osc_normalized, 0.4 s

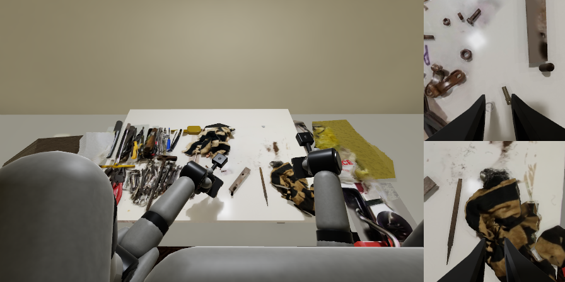R 512 -234 142, 53 7 -84, 13 -99 1, 18. L 497 59 50, 37 -29 -88, -61 -79 1, 26. Base. Camera 64 61 738, 70 1 -71, 1 -100 0

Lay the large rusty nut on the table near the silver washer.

[-0.006, 0.011, -0.003, 0.013, -0.001, 0.010, 0.57, -0.001, 0.009, 0.000, 0.005, 0.003, -0.003, 0.40, 0.000, 0.000, 0.000]
